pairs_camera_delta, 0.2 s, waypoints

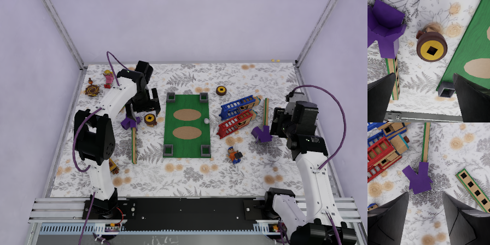R 359 11 882, 10 -35 93, 99 9 -7, 48. L -162 -29 1001, -1 33 94, 97 -21 8, 85. Camera 944, -1 -51 -86

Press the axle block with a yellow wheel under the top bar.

R: position x=-2 y=+2 z=+3 rotation rx=-1.0 ry=-0.5 rz=+0.1 grip=+1 | L: position x=+6 y=-7 z=+4 rotation rx=+2.5 ry=-0.9 rz=+2.2 grip=+1
